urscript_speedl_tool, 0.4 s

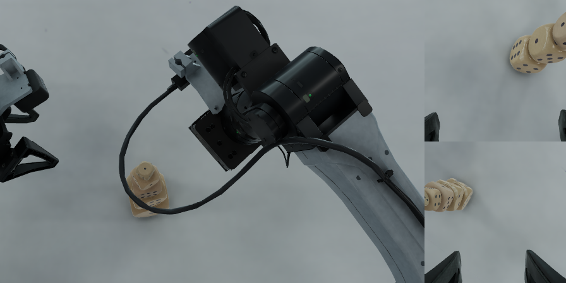R 74 698 234, -19 96 19, 72 0 70, 50. L -177 822 256, 69 72 4, 42 -36 -83, 92. Camera 972, 8 95 30, 100 -9 0

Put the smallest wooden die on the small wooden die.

speedl(in_tool([0.001, 0.000, 0.001, 0.00, 0.00, 0.00]), a=5) # right
rq_move(126) # right
speedl(in_tool([0.000, 0.000, 0.000, 0.00, 0.00, 0.00]), a=5) # left
rq_move(14) # left
